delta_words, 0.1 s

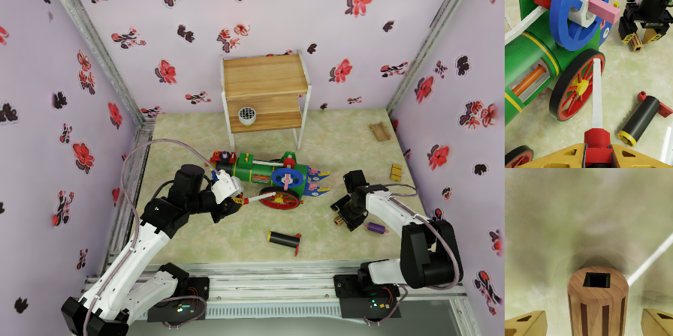R 305 937 360, -7 99 10, 56 13 -82, 53. L -53 707 331, 77 55 33, 40 -2 -91, 14. Camera 961, -2 85 53, 100 2 0

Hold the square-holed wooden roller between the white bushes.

R down 1 near 1 tipaway 0 close 40 L right 0 close 14
